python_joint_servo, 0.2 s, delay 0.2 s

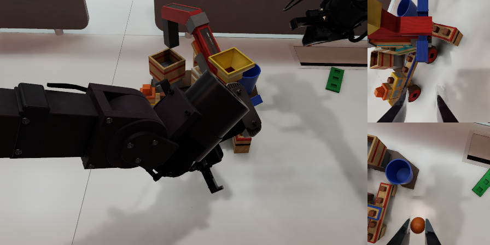R joints 10 102 100 -55 -4 -4, 450 -214 200, 49 17 -86, 26 -96 -4, 16. L joints -62 86 58 -21 -35 21, 262 10 148, 72 -22 -65, -67 -44 -60, 33. Camera -74 40 533, 68 -2 -74, 0 -100 2
right.servo_j([0.170, 1.783, 1.748, -0.953, -0.072, -0.064])
right.gripper.move(0.016)
left.servo_j([-1.088, 1.496, 1.017, -0.368, -0.603, 0.361])
left.gripper.move(0.033)

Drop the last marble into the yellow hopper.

right.servo_j([0.305, 1.677, 1.731, -0.994, -0.123, -0.147])
right.gripper.move(0.000)
